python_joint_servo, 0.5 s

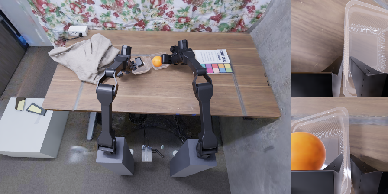R joints 9 147 123 -29 -21 6, 607 -86 37, 50 45 -74, 28 -89 -35, 7. L joints -8 127 94 -27 5 -32, 528 164 38, 48 -15 -86, 31 -89 33, 10. Camera -190 46 939, 49 2 -87, 3 -100 -1
right.servo_j([0.164, 2.560, 2.141, -0.507, -0.367, 0.113])
right.gripper.move(0.007)
left.servo_j([-0.135, 2.212, 1.632, -0.469, 0.087, -0.566])
left.gripper.move(0.010)

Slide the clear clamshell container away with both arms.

right.servo_j([0.154, 2.495, 2.092, -0.526, -0.373, 0.105])
right.gripper.move(0.026)
left.servo_j([-0.131, 2.165, 1.639, -0.531, 0.087, -0.561])
left.gripper.move(0.031)
